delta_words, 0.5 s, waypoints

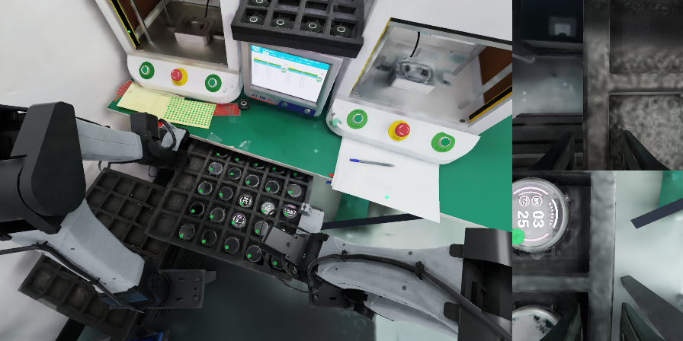R 129 614 75, 13 92 38, 96 -2 -28, 27. L -247 614 320, 16 91 37, 96 -5 -27, 31. Camera 569, 0 91 42, 100 0 0

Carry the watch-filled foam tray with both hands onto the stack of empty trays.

R down 5 away 1 tipnear 1 tipright 1 close 1 L down 6 away 4 tipaway 1 close 1
